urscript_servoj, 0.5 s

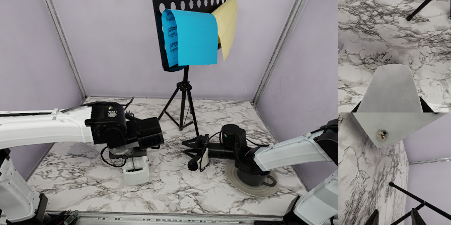R joints 43 90 29 42 -28 -86, 246 -72 121, 31 91 -28, 30 19 93, 40. L joints -72 95 88 -76 -34 -79, 185 123 189, 57 8 -82, 15 -99 0, 58. Camera -161 -4 633, 77 0 -64, 2 -100 2
servoj([0.7503, 1.5694, 0.5101, 0.7271, -0.4875, -1.4986]) # right
rq_move(146) # right
servoj([-1.2534, 1.6661, 1.5304, -1.3209, -0.5956, -1.3794]) # left
rq_move(97) # left

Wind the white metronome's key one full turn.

servoj([0.8560, 1.9326, 0.7398, 1.1534, -0.5490, -1.7357]) # right
servoj([-1.0622, 1.3816, 1.4067, -1.0791, -0.6058, -0.7642]) # left
rq_move(206) # left
